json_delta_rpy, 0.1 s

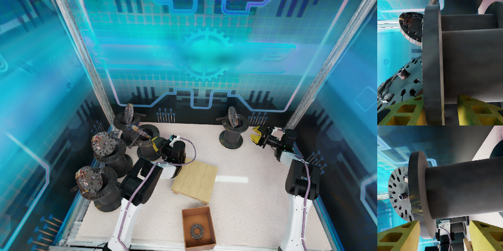R 618 -304 129, 55 84 -4, -12 3 -99, 43. L 500 247 151, 54 84 0, -4 2 -100, 27. Camera -59 43 895, 68 3 -73, 5 -100 1

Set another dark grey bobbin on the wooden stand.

{"right": {"position": {"x": -0.1, "y": -0.5, "z": -0.1}, "grip": 0.44}, "left": {"grip": 0.28}}
